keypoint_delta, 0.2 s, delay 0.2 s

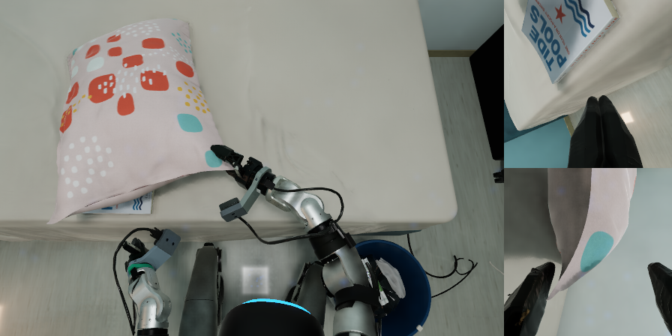R -71 670 231, -81 22 54, -18 -97 13, 78. L -301 835 58, -42 65 63, 53 74 -41, 0. Camera 915, 0 96 30, 100 0 0

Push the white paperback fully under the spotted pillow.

R500500500499500500500500500 L447441446462477496458476485
